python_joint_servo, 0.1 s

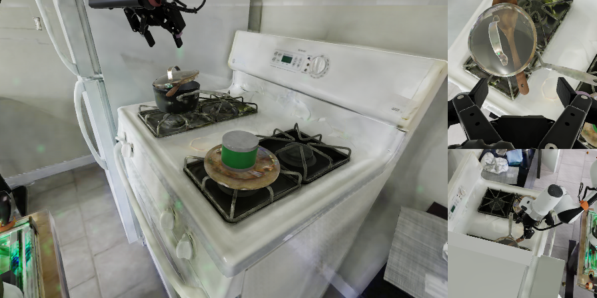R joints 66 -22 -36 -131 -25 140 14, 509 256 262, 43 18 -89, 49 -87 6, 88. Camera 231 -366 354, 53 66 -53, 80 -60 4
arm.servo_j([1.154, -0.390, -0.625, -2.294, -0.443, 2.440, 0.242])
arm.gripper.move(0.088)

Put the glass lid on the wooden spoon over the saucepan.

arm.servo_j([1.071, -0.566, -0.546, -2.367, -0.464, 2.296, 0.349])
